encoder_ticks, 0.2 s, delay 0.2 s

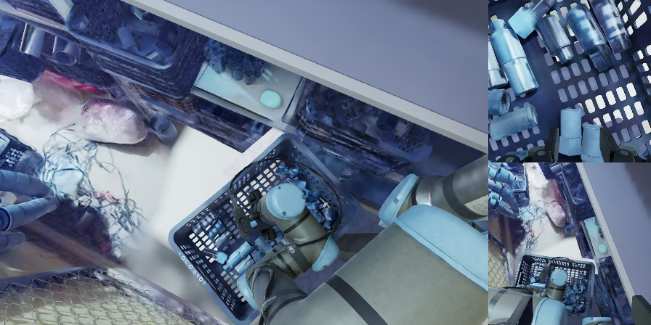R joints -2 -73 -34 -161 62 87, 263 -94 949, 48 0 -87, 0 -100 0, 88. L joints -101 -126 -137 -4 100 -72, 391 15 97, 11 17 -98, 87 -49 1, 40. Camera 383 79 1109, 14 -16 -98, -77 -64 0
2024,1219,1663,214,2758,3038,88,899,615,493,2000,3185,1232,40

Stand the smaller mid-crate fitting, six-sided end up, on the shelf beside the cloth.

2024,1219,1663,214,2758,3038,88,882,586,492,2036,3212,1218,40
